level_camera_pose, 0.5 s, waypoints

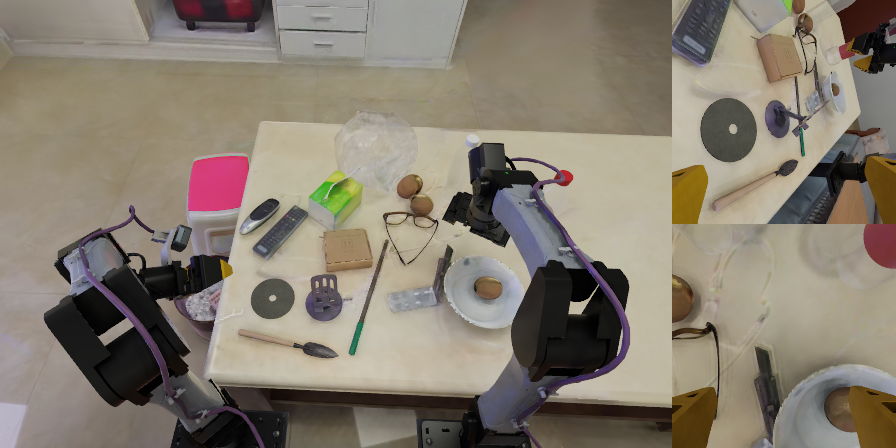R 315 693 480, 22 92 33, 85 -2 -52, 80. L -219 671 347, 80 45 39, 56 -80 -22, 92. Camera 827, 1 82 57, 100 -1 0
R579673370522592533585498448080 L445668337580545539556420478092

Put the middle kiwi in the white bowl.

R561676397508594532597499477080 L445668337580546539556420478093
